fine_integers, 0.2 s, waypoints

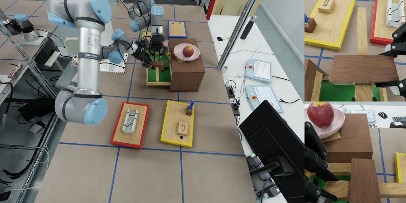R 381 -295 255, 67 5 -74, 7 -100 -1, 43. L 410 -238 259, 3 -45 -89, -100 -7 0, 28. Camera 415 -1131 1006, -2 57 -82, 100 5 1
38072,-29500,25470,-29003,-996,-11222,4303,40977,-23831,25859,20341,-19043,4824,2821

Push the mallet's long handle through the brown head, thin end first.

37986,-29264,25558,-29071,-875,-11079,222,40904,-24306,26005,20283,-19057,4821,1
